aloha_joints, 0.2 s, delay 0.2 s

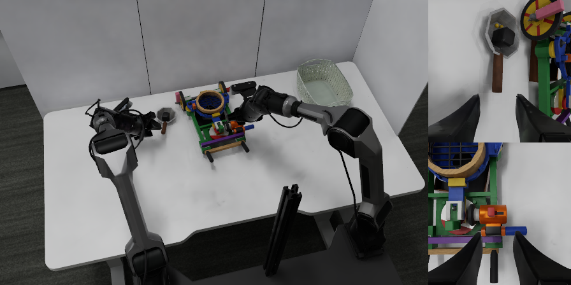R joints 39 114 -88 -20 46 43, 411 -51 134, 45 7 -89, 11 -99 -3, 32. L joints 13 130 -91 -54 58 36, 483 238 61, 25 -65 -72, 1 -74 67, 36. Camera -433 230 1231, 57 -12 -81, -21 -98 0
[0.230, 2.266, -1.596, -0.936, 1.020, 0.621, 0.36, 0.676, 1.981, -1.529, -0.345, 0.794, 0.745, 0.32]

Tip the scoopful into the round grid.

[0.246, 2.298, -1.645, -0.948, 1.070, 0.648, 0.37, 0.692, 2.002, -1.555, -0.408, 0.790, 0.783, 0.33]
